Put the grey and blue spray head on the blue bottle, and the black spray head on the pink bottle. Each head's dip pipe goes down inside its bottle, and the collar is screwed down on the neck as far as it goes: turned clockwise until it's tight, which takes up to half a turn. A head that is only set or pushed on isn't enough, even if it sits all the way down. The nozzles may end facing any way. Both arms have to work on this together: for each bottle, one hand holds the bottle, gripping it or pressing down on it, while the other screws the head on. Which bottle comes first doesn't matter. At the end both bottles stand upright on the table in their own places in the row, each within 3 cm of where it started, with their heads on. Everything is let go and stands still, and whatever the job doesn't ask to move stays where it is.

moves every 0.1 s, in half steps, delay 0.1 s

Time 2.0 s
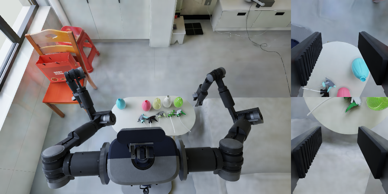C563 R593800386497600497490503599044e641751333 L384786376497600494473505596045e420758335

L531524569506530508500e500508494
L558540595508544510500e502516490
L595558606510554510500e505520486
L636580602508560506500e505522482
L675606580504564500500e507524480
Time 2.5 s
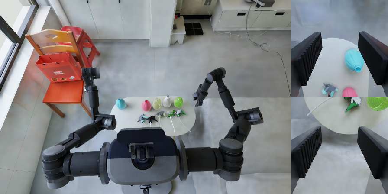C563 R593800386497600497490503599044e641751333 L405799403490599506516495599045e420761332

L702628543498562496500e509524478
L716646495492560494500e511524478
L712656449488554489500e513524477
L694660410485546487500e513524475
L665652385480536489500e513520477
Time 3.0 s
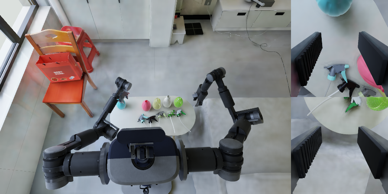C563 R593800386497600497490503599044e641751333 L462837400504600503563495577045e423767327

L629634378480526491500e513516479
L595608386484520493500e511516480
L562580409486514495500e509512484
L533546443492506498500e506506490
L509516478e502506494
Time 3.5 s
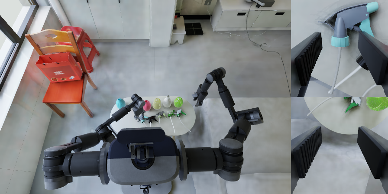C563 R593800386497600497490502599044e641751333 L486862374510599488575501567045e425770323

L502504494
hold
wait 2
L508518498498502500500e504492508
L514552495496502498500e509480518
L504556496e511482517
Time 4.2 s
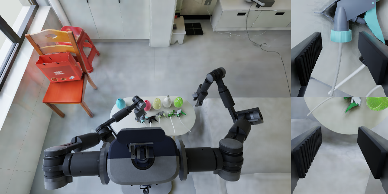C563 R593800386497600497490502599044e641751333 L488868373512598487575500566045e425769324

L496526500e510492504
L498504502
hold
Le508502494
Le508502494
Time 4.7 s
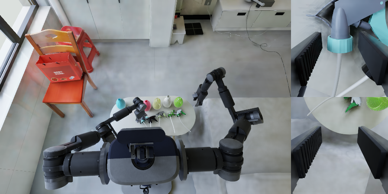C563 R593800386497600497490502599044e641751333 L488871373511598487575501566045e426767326

L500500500500500500469
L500500500500500500469
L500500500500500500479
L500500500500500500485
L500500500500500500485
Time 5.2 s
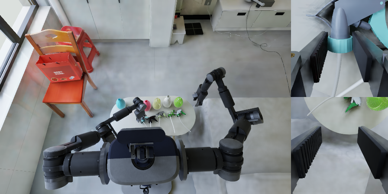C563 R593800386497600497490502599044e641751333 L488871373511598487575501566030e424769325

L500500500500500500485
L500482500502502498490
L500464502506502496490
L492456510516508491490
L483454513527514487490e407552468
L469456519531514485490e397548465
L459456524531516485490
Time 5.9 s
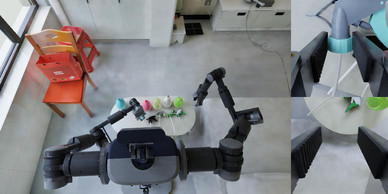C563 R593800386497600497490502599044e641751333 L486858377520598503580482557030e410776320

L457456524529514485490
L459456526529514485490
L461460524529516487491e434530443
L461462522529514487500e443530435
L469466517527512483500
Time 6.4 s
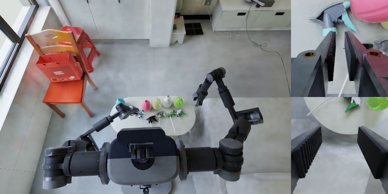C563 R593800386497600497490502599044e641751333 L478845385536589527582456536012e390783310

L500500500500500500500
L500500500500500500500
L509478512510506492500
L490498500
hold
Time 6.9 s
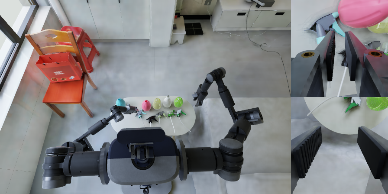C563 R593800386497600497490502599044e641751333 L477843387540586531582451531013e385785306

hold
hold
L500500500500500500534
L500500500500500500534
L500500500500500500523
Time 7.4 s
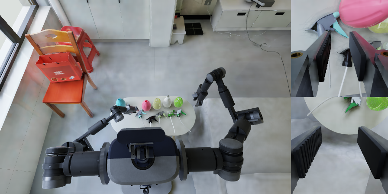C563 R593800386497600497490502599044e641751333 L477843387540586531582451531041e385785306

L500500500500500500506e506504492
Le506504492
hold
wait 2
L500506502e504500502
L502520508494500504500e515494515
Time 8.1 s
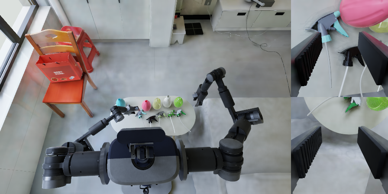C563 R593800386497600497490502599044e641751333 L477843387540586531582451531045e387785307

L503536512488498509500e535488534
L509542520483496511500e548480546
L513548519477494511500e558472555
L513544517475494513500e565464561
L514536511475494515500e569456563
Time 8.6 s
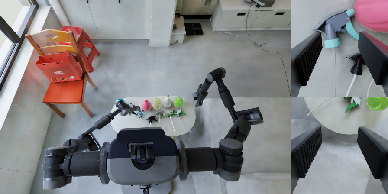C563 R593800386497600497490502599044e641751333 L478857389529594515585467542045e398779316

L514528503473494515500e571450561
L514518497475496513500e570448555
L514506493477496511500e562450547
L511500488480496509500e554454538
L511496488486496507500e541464526
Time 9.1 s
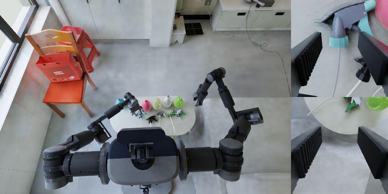C563 R593800386497600497490502599044e641751333 L480862387517598494585488551045e412769329

L508496492492498504500e523478515
L504496498e510492506
hold
hold
hold
